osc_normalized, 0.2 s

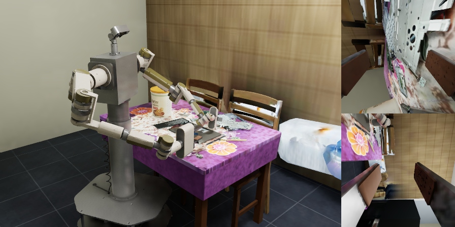R 599 -260 255, 29 96 -1, 0 1 100, 50. L 547 442 59, -3 91 -41, 1 -41 -91, 84. Camera 932 -1621 863, -32 89 -34, 94 34 0

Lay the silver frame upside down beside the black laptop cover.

[0.000, 0.000, 0.000, 0.000, 0.000, 0.000, -0.19, -0.007, -0.005, -0.012, 0.003, 0.005, 0.001, -1.00]
